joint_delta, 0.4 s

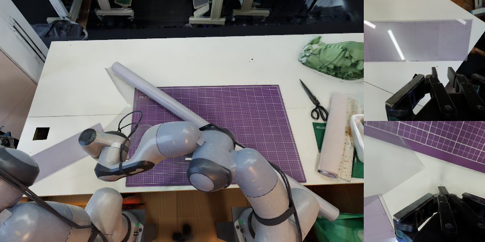R joints 44 53 30 -80 -28 125 -28, 292 361 27, -2 -1 -100, -95 -30 2, 3. L joints 74 11 -19 -117 4 127 24, 325 783 194, 0 0 -100, -49 87 0, 27. Camera 8 32 1056, 45 -1 -89, -3 -100 0

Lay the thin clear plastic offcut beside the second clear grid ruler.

R504517497515496499497497 L500500500500500500500499
